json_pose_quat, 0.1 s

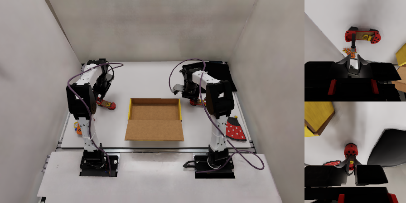R 391 -255 44, 3 -8 -100, 99 -14 5, 8. L 359 353 111, -2 28 -96, -26 -93 -27, 25. Camera -209 2 946, 54 2 -84, 1 -100 -2
{"right": {"position": [0.391, -0.255, 0.044], "rotation": [0.040, 0.755, 0.654, -0.012], "gripper": 0.008}, "left": {"position": [0.359, 0.353, 0.111], "rotation": [0.139, -0.981, 0.130, 0.028], "gripper": 0.025}}

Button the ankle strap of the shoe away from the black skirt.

{"right": {"position": [0.390, -0.248, 0.039], "rotation": [0.028, 0.755, 0.655, -0.007]}, "left": {"position": [0.354, 0.351, 0.112], "rotation": [0.140, -0.981, 0.131, 0.037], "gripper": 0.026}}
